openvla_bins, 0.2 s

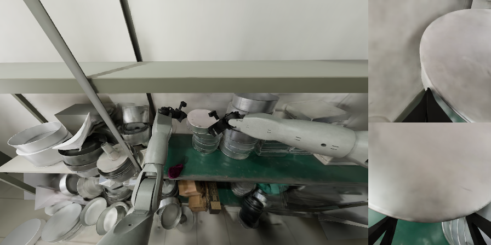R 206 43 699, -19 27 94, 82 -49 30, 89. L 19 -48 810, 70 7 71, 58 54 -61, 0. Base. Camera 730, -1 -80 -60

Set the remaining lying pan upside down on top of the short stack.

136 127 131 130 134 131 253 140 123 133 128 133 131 0 128 128 128
